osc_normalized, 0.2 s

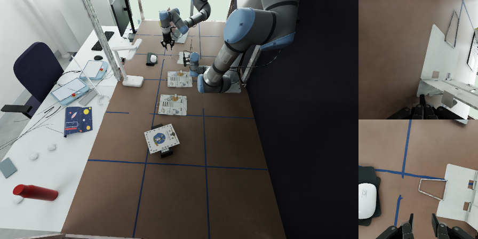R 527 -314 128, -9 -1 -100, -99 -11 9, 41. L 284 -250 16, -1 -70 -71, 16 -70 69, 0. Camera 375 1096 1008, 2 -55 -84, -100 -3 0

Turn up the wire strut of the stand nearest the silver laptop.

[0.014, -0.003, -0.186, 0.005, -0.011, 0.000, 0.08, 0.000, 0.000, 0.000, 0.000, 0.000, 0.000, 1.00]
